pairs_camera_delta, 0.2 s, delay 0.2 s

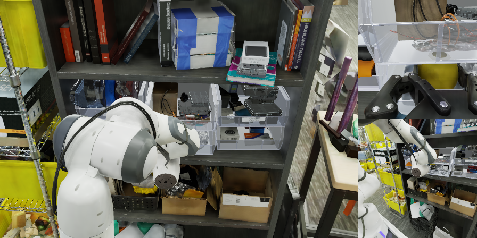R -37 59 1335, 1 -39 92, 100 5 1, 64. Camera 1285, 0 -83 -56

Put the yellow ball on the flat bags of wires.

position x=+4 y=-10 z=+22 rotation rx=+0.8 ry=+0.6 rz=-0.2 grip=-39
